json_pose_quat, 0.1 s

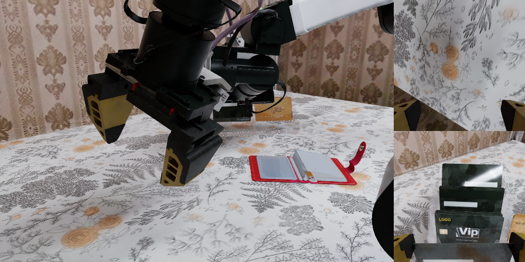R 437 9 99, 76 -55 -34, -59 -81 0, 85. L 256 366 110, 39 11 -91, -88 -24 -41, 75. Camera -8 536 228, 69 -65 -30, -69 -73 0
{"right": {"position": [0.437, 0.009, 0.099], "rotation": [0.178, 0.778, -0.252, 0.548], "gripper": 0.085}, "left": {"position": [0.256, 0.366, 0.110], "rotation": [0.165, -0.777, 0.594, -0.125], "gripper": 0.075}}

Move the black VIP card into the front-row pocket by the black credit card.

{"right": {"position": [0.443, -0.002, 0.104], "rotation": [0.203, 0.758, -0.254, 0.565], "gripper": 0.082}, "left": {"position": [0.255, 0.367, 0.110], "rotation": [0.168, -0.778, 0.593, -0.121], "gripper": 0.076}}
